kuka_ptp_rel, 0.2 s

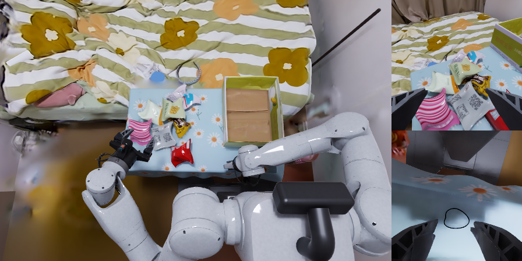R joints -29 -72 -26 -113 -41 7 71, 179 12 22, 4 1 -100, -18 98 0, 50. L joints 133 -72 -149 -121 -11 27 -68, 261 410 232, 75 -29 -59, -39 -92 -5, 79. Camera 80 203 1061, 24 0 -97, 1 -100 0

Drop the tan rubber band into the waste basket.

R: PTP_REL {A1 -0.11, A2 -0.08, A3 -0.19, A4 0.33, A5 -0.08, A6 -0.02, A7 -0.26}
R: GRIP(49.8)
